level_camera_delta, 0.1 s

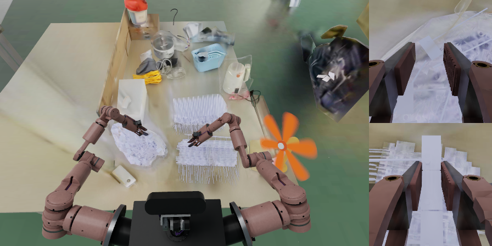R 35 1165 641, -59 81 -5, -8 1 100, 18. L -259 1134 713, 50 86 13, 28 -2 -96, 30. Camera 1267, 0 82 57, 100 0 0

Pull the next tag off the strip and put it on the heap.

R500500500500500500490 L615511474501511494502
